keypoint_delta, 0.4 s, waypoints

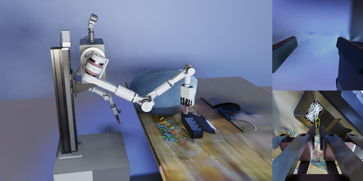R 343 771 1685, 3 100 3, 71 0 -70, 7. L -169 1209 2398, 30 95 6, 18 0 -98, 78. Base. Camera 873, 0 34 94, 100 0 0

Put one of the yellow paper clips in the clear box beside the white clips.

R519510500497500485488500495 L500500500 B500500500
